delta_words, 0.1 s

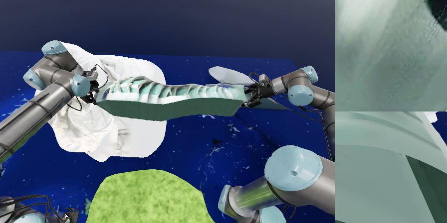R 453 684 578, -56 81 19, 34 0 94, 87. L -333 697 556, 27 96 -2, -6 0 -100, 63. Camera 996, 5 82 57, 100 -6 0

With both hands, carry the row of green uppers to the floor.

R right 110 down 3 near 15 tipaway 0 L right 119 down 16 near 7 cw 1 tipright 2 close 39
